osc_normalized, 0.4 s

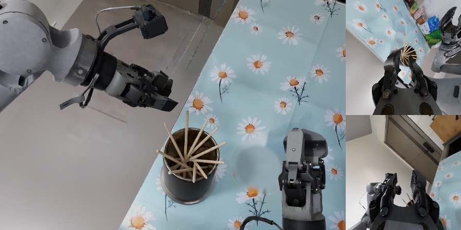R 472 -94 310, 84 41 36, 53 -40 -75, 37. L 470 118 247, 28 -73 -62, -58 -65 49, 21. Camera 229 -10 757, 39 19 -90, 43 -90 0

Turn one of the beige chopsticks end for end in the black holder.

[-0.004, 0.030, 0.040, 0.084, -0.012, -0.005, 0.40, -0.001, -0.001, -0.001, 0.002, 0.000, -0.001, 0.66]
